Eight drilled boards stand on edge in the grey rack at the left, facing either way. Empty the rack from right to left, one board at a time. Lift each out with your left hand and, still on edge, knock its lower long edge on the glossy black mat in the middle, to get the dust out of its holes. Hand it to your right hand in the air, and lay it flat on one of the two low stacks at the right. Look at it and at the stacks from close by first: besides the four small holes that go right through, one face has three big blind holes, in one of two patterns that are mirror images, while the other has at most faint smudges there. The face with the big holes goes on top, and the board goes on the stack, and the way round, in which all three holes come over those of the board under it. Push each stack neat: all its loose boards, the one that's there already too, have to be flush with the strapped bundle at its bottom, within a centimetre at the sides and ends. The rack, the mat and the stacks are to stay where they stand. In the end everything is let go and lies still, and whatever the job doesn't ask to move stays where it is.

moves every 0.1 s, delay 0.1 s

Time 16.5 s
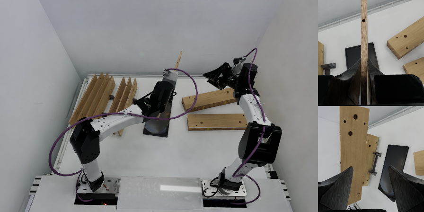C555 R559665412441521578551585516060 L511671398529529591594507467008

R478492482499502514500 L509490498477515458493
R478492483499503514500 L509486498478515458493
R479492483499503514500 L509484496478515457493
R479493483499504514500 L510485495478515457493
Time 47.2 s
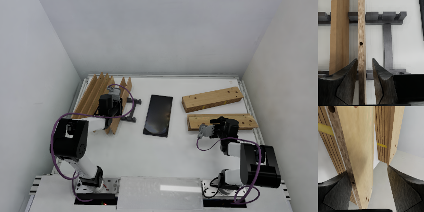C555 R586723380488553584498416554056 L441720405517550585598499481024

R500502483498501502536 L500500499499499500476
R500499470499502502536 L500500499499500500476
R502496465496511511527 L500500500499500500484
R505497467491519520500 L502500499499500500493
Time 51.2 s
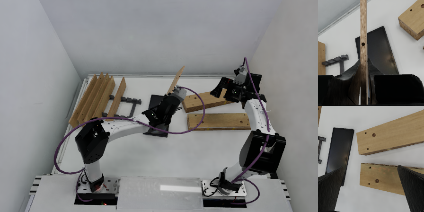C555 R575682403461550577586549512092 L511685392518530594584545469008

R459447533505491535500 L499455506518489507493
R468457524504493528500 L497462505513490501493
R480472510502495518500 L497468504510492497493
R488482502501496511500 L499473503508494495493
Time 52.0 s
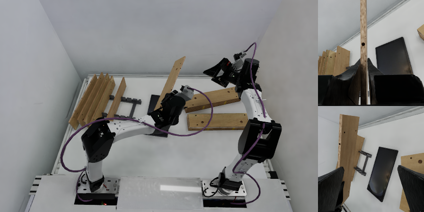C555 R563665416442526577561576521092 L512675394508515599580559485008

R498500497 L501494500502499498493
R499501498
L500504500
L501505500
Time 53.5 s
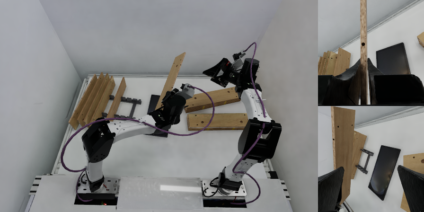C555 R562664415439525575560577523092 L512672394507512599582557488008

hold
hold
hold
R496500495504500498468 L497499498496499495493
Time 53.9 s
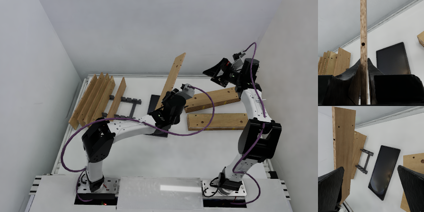C555 R562664415439525575560577523092 L512673394507512599581557487008

R493500491508499496468 L495498496491499491493
R486500483516498492476 L491494493484498483493
R480498474524497489500 L490483491479497475493
R474491469532496486500 L485474490476496468493
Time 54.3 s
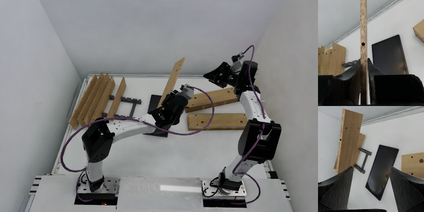C555 R560668413439524575562574527060 L513677393508523597583553481008

R474483469538496484500 L480471488474494465493
R476481471540497483500 L477475484472494465493
R478483473540498483500 L478478481471494465493
R479486473540498484500 L481481479470495466493
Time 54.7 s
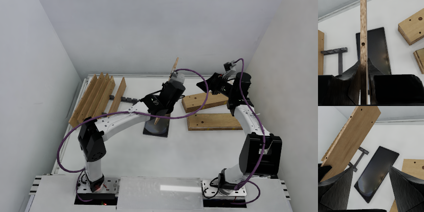C555 R551667403436512576568554549060 L509672392512543589594523476008

R479487473540498484500 L483481477469496466493
R479488472539498484500 L485478476470496465493
R479487471539499484500 L486475476470496465493
R479487470540499485500 L488473475471496464493
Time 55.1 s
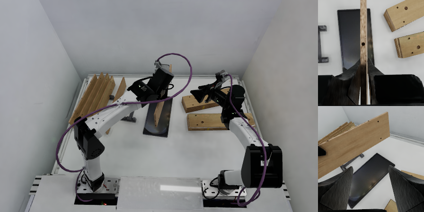C555 R543667394431498573570524567060 L504671390522564574597490480008

R480488470539499485500 L490470475471496464493
R481489470539499485500 L491469474472497463493
R481490470538499486500 L493466474472497463493
R481490469538499486500 L494464473473498463493
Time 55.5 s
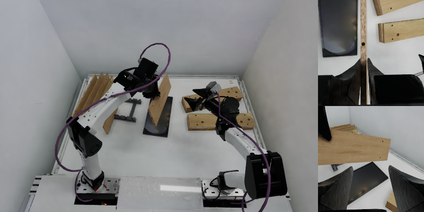C555 R534666385426486565567490574060 L498669387537575555591459494008

R481492468538500486500 L496463473473498463493
R481492468538500486500 L497462473473499462493
R482493468537500487500 L498462472472499462493
R482494468537500487500 L497465471472500463493
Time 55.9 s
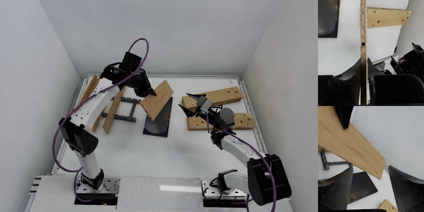C555 R526665376419478554558456569060 L494664384555574538576436514008

R483496469536500487500 L498468470471500464493
R485497472532501488500 L500470472475501468493
R489497475528502490500 L503470475481502472493
R487497490519503494500 L506469481490503479493
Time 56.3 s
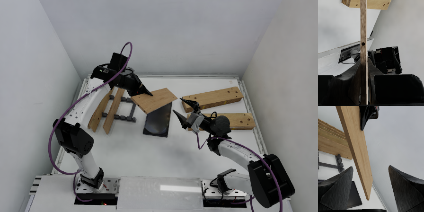C555 R518664367413474541546429553060 L490662381571567523556427538008

R484498504511503497500 L507470484496504484493
R480499517505504499500 L506472487499504488493
R476495524502505501500 L504475488500503490493
R479488522503505503500 L503477489501503491493
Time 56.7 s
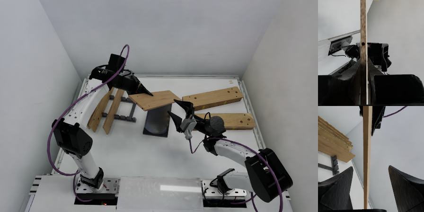C555 R511665367410475537540420545060 L491660379577562519550425543008

R482486519502505503500 L503477490501503491493
R492490513502505503500 L502479490501503492493
R499492508501504503500 L502485492500502494493
R503496504500503502500 L501493496500502497493
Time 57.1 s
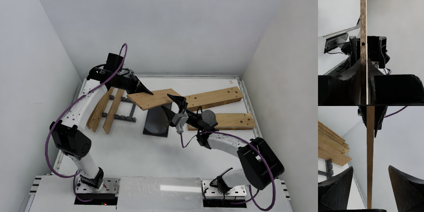C555 R505662372411474537541419543060 L492655377580557518546422542008

R503497503499503502500
R503497503499503502460 L501504502
R503497503499503502460 L500504502
R503497502499502502460 L500504502
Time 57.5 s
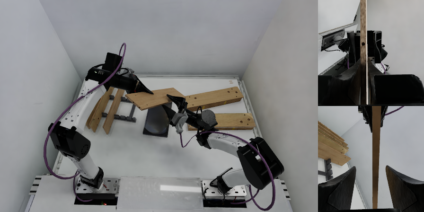C555 R505662373411474538542420542036 L492653376582554517544420541008

R502497501500501502478 L500505502
R501499500499500501482 L500504502
R499502498499499500493 L500504503
R499502498499499500493 L500504503
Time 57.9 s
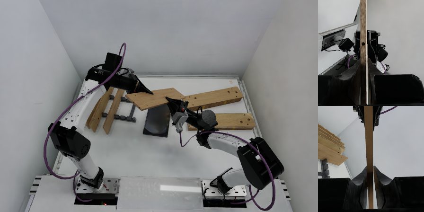C555 R506661374413472541544420540008 L492653376582555517545420541008

R499502498499499500493 L500504503
R499502498 L500504502
R499502498 L500503502
R499502498 L500503502
R499502498 L500503502
R499501498 L500503502
R499501498 L500502502
R499500498
R499500498
R499500498
R499500498
R499500498
R499500498
R500500498
hold
L500500501500499500525
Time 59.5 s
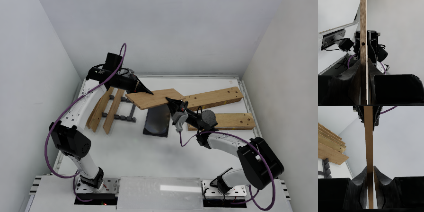C555 R506662374413473541545421542008 L492654376582555516545421542008

L500500501501499500525
L486496507501499500523
R502496502 L473492510
R510494511498504506493 L454494517502500504500
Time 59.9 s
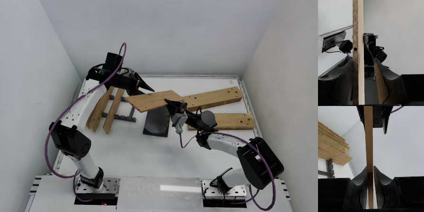C555 R505663372412474539543421543008 L491654378581555519545421541031

R517494518494506510493 L441498520505502507500
R527494530487509518493 L444515513511505514500
R538492541483513525493 L453534503514507520500
R547489548480516530493 L461547498517508525500
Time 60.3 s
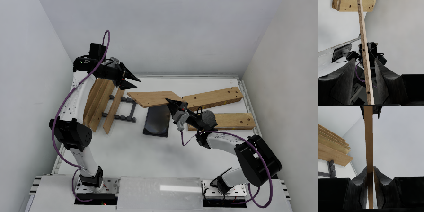C555 R507664376414471543549427548008 L474652390575559530549420534032

R551486550479517534493 L463552499520507528500
R552483548479518536493 L459545505525506529500
R552480546480518537493 L456537510530505529500
R552479545480518538493 L454533515533504529500
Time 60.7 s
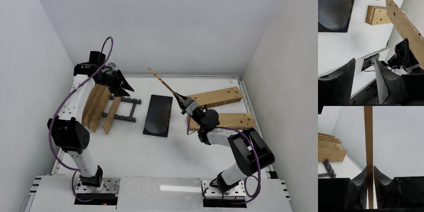C555 R519667388430465563571455554008 L464669391561571535569431520032

R553478546481518538493 L455534518533504530500
R554482545481519538493 L455535520533504530491
R554489543480519538493 L455534523533504530491
R553498541478518537493 L454534524534504530493
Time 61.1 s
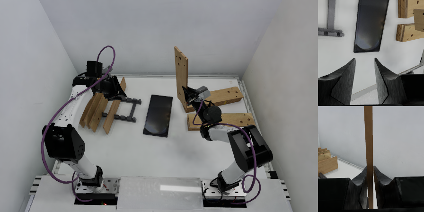C555 R532666399453461580588491547008 L452682395543573553586448502027

R553504540477518536493 L454531525534504531500
R553508537477518536493 L455528526535504531500
R553512535477518536493 L456524527535503530500
R553516531477518535493 L463515524531503526500
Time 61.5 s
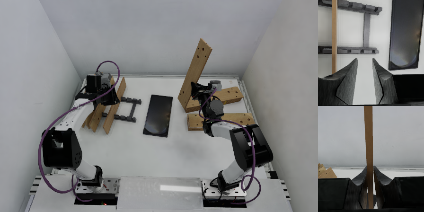C555 R545669408478471593591529531008 L440698399527567569596474488024

R552518529477517535493 L469506521527502521500
R552521526477517535493 L480492517521502515500
R551523523477517535493 L488488511515502509500
R550526520477517535493 L494489505509502505500
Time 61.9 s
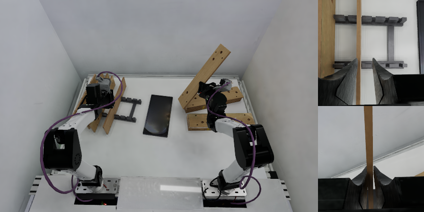C555 R558678415499491600580560506008 L433703405517555582598494483024

R548529518477517534493 L496495499505501503500
R545530516479516532493 L497499496503501502500
R543530514480515530493 L497500494
R539527511482514527493 L498501494
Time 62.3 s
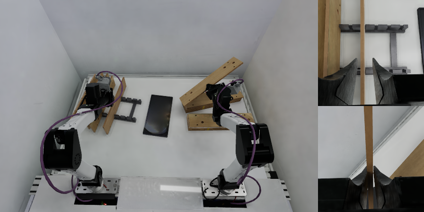C555 R571688419513517598557580479008 L432701407516551584598498482024

R535523510484513525493 L499498496
R532519509486511524493 L500497499
R529517509487510523493
R526514508489509521493
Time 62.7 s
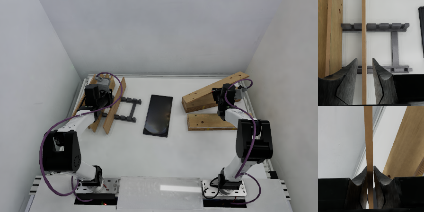C555 R581699420519538591533584458008 L431701406516550585598499482024

R523511507491508518493 L501502499
R515502506495505512493 L501502499
R510495506498503507493 L501502499
R507489507501502503493 L500502499
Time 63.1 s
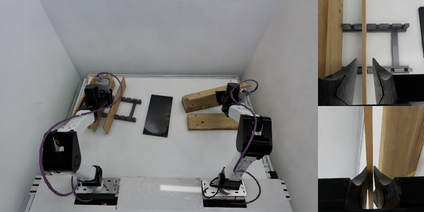C555 R586706420518551584516583446008 L431701406516550585598499482024

R506485508503502502493
R507484509504502501493
R508484508504502500493
R507485508504501500493
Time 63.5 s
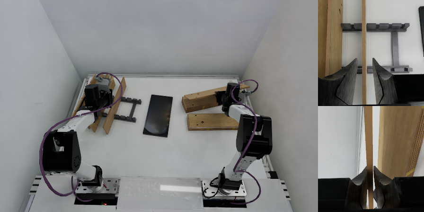C555 R585706420517552583514582445008 L431701405516550585598499482024

R506490505
R504496502
hold
hold
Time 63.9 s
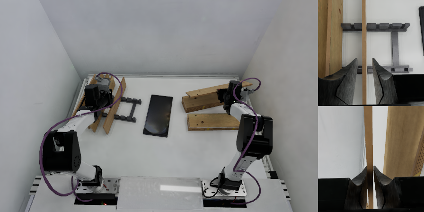C555 R588702422518550585514584447008 L431701405516550585598499482024

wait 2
R496510499 L500515500
R493519498 L499530500
R493528498 L499545501
R493537496 L500552504
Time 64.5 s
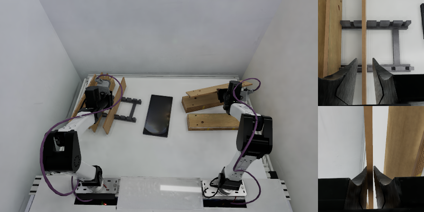C555 R588703422518549585514584448008 L431705404516551585598499482024

R495541495 L501544507
R495539496 L501530509503501500500
R495532497 L501509512505501500500
R495525497 L501498512506501500500
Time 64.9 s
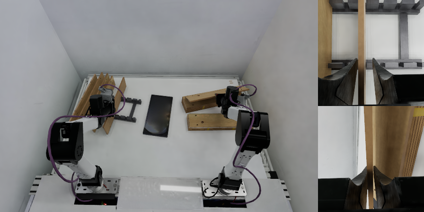C555 R588715422518551584513583446008 L431721403515555582598498483024

R495516497 L501497509505501500500
R495511496 L501500506
R495509494500500500540 L501502504
R495509493499500500540 L501504503
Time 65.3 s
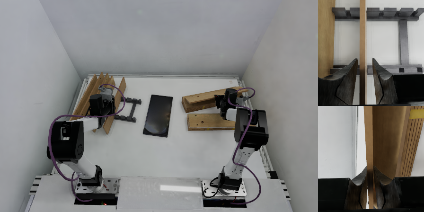C555 R588717423518549585513585448010 L431719405516551585598499483024

R495510492498500500540 L501504502
R494514490496500500512 L501504501
R494515490496500500508
R495511493496500500500
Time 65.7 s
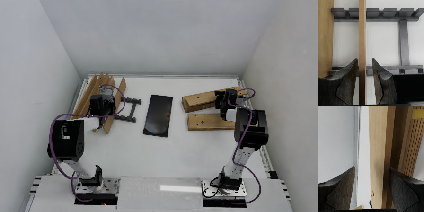C555 R587718422518548586513586450054 L431720405516550585598499482024

R498506496
R501502499
R502502499
R505500485498501498536 L500501499499500500476
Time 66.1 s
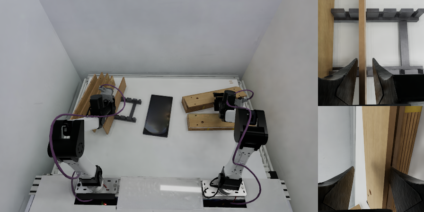C555 R586719421518549585513585448056 L431720405516550585598499482024

R510498472498501497536 L500501499499500500476
R511496467492492487527 L500501499499500500484
R511504466484482477500 L503501499499500499493
R512494477483472468500 L503490499499500499493
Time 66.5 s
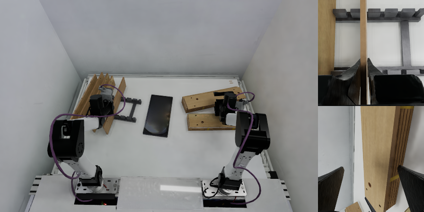C555 R586718415518550585517583447092 L430720406516550585598500482008

R511489481482464463500 L502478499499500499493
R507488484482458461500 L501460499
R505492484482454460500 L500442499
R504500483482451461500 L513433500501501499493
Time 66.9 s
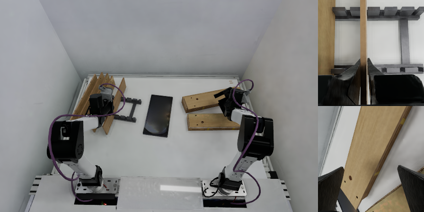C555 R590715412512558581556564446092 L430719404516553583598499482008

R504505483483449462500 L525428502505502499493
R504510486485448463500 L548444500506504499493
R503517489486447464500 L568462497506506498493
R502524491488448468500 L576476495505505498493
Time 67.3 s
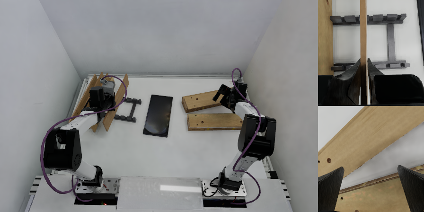C555 R591714410500565576591531473092 L439707403520555581597499477008

R502526492489449471500 L574480497506503498493
R500528497492459479500 L570479501507500498493
R500529501495469485500 L568480505508499498493
R497527510497480492500 L570478508509498497493
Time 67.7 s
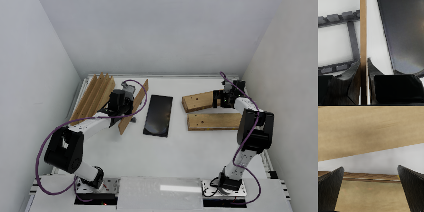C555 R591721409489574566599504511092 L464709396529558576593499464008

R494524518498487497500 L572475510510498496493
R492512526500492500500 L571478511510498494493
R491501531502494501500 L569483512511498493493
R490495528503495501500 L548495515511496493493
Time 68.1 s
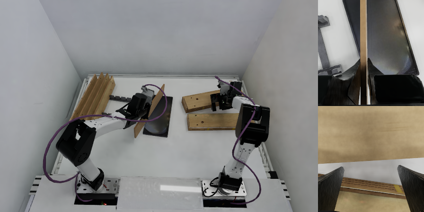C555 R591730412487578561598500520092 L486713392533560573590501457008

R490494523503496501500 L529505517511494493493
R493497513501497501500 L514505520510493493493
R495499507500497502500 L507507517509494493493
R497499505500497502500 L502510513507494494493
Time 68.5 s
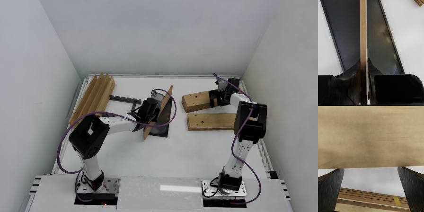C555 R590729418486576563597499522092 L496719393535557575590501457008

R497499505 L501513511506495495493
R496498505 L501514509505495496493
R496499505 L501520508504496497493
R500500500500500500500 L500500500500500500493
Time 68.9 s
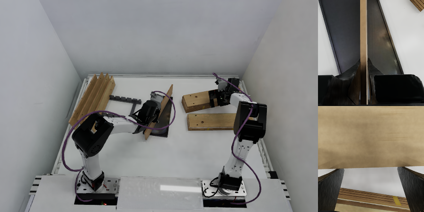C555 R590729418486577563597499523092 L497721394536552577591500458008

R500500500 L500500500
L499500498
L498500498
R502482489501499501500 L500474498500499502493
R503464478501498501500 L501448497501499504493
R498437477501498506500 L508425497509496510493
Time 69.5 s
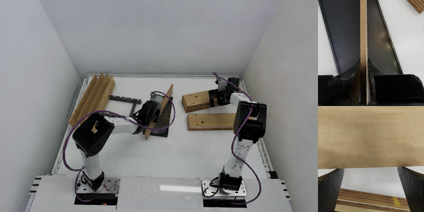C555 R590728418486577562597500523092 L497721394536552578591500458008

R491412479502498511500 L514406498517493516493
R481409485504500521500 L522396501528491520493
R472415489504502531500 L523396504534489523493
R463431485501503539500 L515400507537485524493
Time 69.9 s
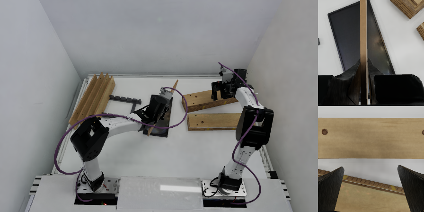C555 R586705418477570567596506526092 L505704391530549582589517457008

R458439483499503543500 L508406509537482526493
R457436486500504545500 L502422510532481523493
R457427489502504545500 L499433509528483518493
R458419492505504544500 L494446507520486510493
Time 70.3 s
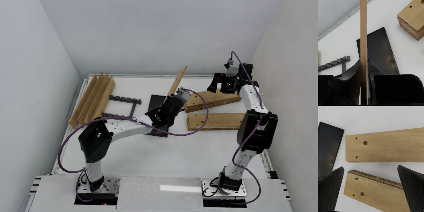C555 R575691416457558569589540523092 L513686392517528594582549470008

R460418494507504544500 L491453506515488503493
R466432494505503537500 L492459505511490497493
R472449492503502531500 L494463504509492494493
R481468493501500520500 L496467503508493494493
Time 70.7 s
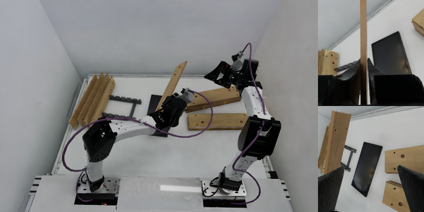C555 R566670417444534576570568522092 L512681393510521597577560480008

R487482493500500513500 L497469502508494494493
R492489493500499507500 L498472502507495494493
R495493492500500504500 L498481500505496495493
R496495491 L498490499502498497493
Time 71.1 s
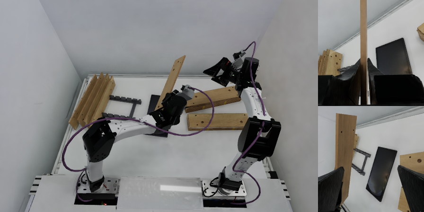C555 R563665417441526576562576521092 L512675394506514599580558487008

R497496491 L499496499
R497496492
R498496495
R499498498
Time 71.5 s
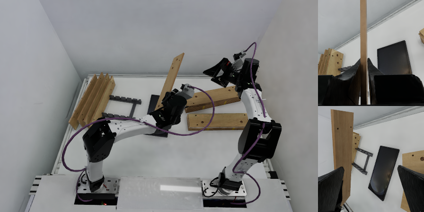C555 R562664415441525576560577521092 L512674394504513599581557489008

hold
R500503501
R501503501
R501502501
R501502501
R500502501
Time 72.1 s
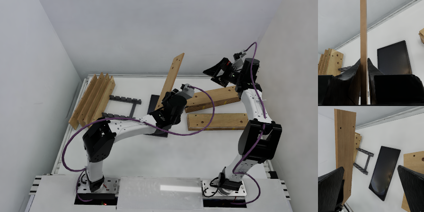C555 R562663415440525576560577522092 L512674394504513599581557489008

R500502501
R500502501
R501502501 L499498499
R501502501 L499498499
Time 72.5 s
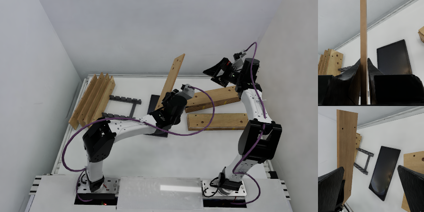C555 R562663415440525576560577522092 L512674394505514599581558488008

R500502500 L499498500
R500502500 L499498500
R501502501
R501502501
R500502500
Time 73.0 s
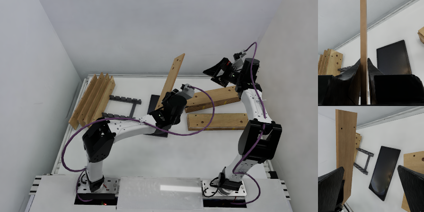C555 R562663415440525576560577522092 L512674394505514599581557488008

R500502500
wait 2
R495496491498503499468 L500498494501506500493
R489491481496506498468 L499496488502512499493
R478481463492511496476 L499493478504522497493
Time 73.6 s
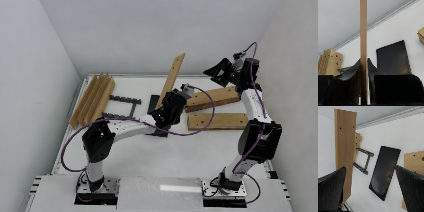C555 R561664415441526576560577521073 L512673394507513599581557487008

R470467448490516494500 L500490470505530497493
R466460440488522492500 L504489467507535496493
R467464439485526491500 L509487467508538495493
R469477446481530491500 L512490474507533496493
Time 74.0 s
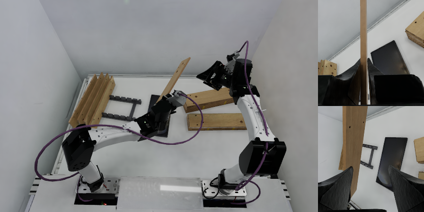C555 R548655400448535578566574511060 L508670384531510594579553468008

R472487454479534490500 L513494479506528498493
R473500462477537489500 L512499490505518500493
R475507466477540488500 L510506496504511501493
R483514478479539488500 L508509500503506502493
